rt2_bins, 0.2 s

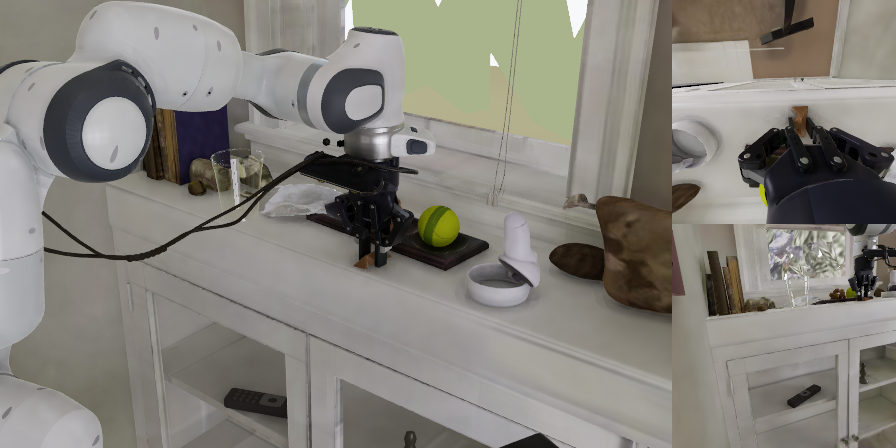R 586 -186 12, 2 0 -100, 29 96 0, 28. Camera -492 -622 550, 84 39 -38, 42 -91 0

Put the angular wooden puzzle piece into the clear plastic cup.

0 131 140 150 125 119 128 255
